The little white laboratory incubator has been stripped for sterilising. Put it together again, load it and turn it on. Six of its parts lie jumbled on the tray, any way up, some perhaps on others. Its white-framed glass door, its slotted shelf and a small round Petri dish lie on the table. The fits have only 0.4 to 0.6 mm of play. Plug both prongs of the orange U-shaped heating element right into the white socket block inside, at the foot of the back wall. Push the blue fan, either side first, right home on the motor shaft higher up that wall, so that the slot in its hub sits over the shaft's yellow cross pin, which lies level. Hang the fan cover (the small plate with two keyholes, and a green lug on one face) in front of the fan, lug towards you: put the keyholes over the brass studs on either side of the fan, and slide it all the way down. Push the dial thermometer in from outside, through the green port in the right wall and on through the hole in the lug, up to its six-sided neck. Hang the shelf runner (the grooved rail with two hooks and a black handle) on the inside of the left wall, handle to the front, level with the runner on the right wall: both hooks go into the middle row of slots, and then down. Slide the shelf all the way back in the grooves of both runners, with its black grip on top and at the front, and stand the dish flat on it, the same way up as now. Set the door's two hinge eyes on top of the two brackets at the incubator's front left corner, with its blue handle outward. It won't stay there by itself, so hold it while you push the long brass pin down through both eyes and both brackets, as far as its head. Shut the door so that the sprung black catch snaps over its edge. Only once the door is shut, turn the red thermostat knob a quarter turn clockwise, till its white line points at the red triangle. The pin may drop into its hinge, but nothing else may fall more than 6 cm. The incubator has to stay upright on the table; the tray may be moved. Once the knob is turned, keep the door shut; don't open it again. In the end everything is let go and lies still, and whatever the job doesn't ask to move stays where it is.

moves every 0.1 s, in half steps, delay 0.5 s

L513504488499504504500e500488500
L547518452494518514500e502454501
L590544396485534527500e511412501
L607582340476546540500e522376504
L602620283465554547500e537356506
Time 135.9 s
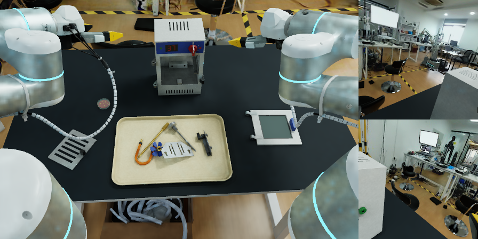C552 R552654471437533571569481570140e641604328 L439649461561535571579480442140e357594314

L571644241456552552500e552350508
L525646223452546553500e563356510
L488628233451538549500e567376508
L466594279459526540500e560404508
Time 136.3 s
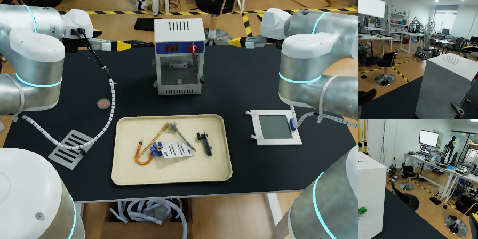C552 R552654471437533571569481570140e641604328 L450654448566548558571485431140e359582314

L469554359474516526500e541442505
L486524435488506510500e518476503
L498506484
L499502496
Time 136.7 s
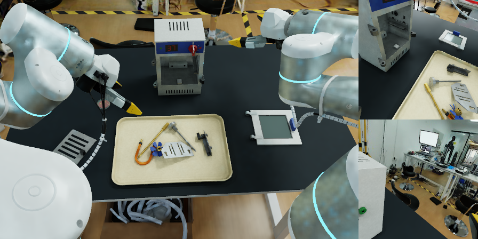C552 R552654471437533571569481570140e641604328 L461680400556581518550484415140e368555316

hold
hold
R480500487499494496500e501486502
R431506445496474487500e501450504
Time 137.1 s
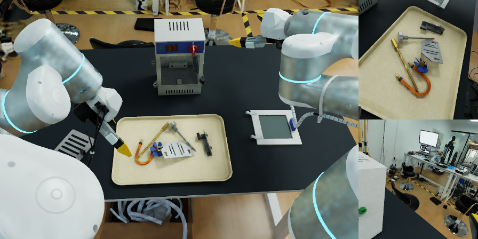C552 R552654471437533571569481570140e641604328 L457689376544590500544478413140e375543317

R373532380491450474500e498402507
R345572308479434460500e487366514
R360618242466428451500e471348516
R421650207458430445500e459348516
R471598315472462466500e471412508
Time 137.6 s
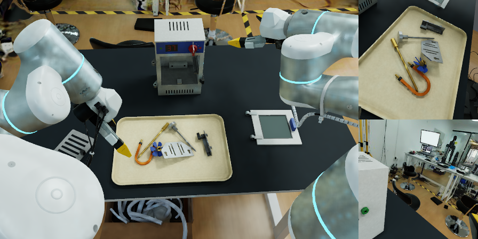C552 R549653469435534568566480573140e641600328 L457689376544590500544478413140e375543317

R508586328472470466500e467424509
R531590311467468462500e461418509
R531574336472472468500e465434508
R516530431489488489500e485474504
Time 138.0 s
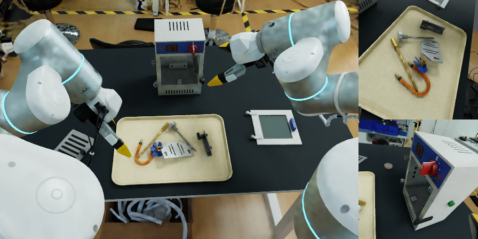C552 R523670428427563527521482596140e638576330 L457689376544590499544478413140e376543317

R504508484
hold
hold
hold
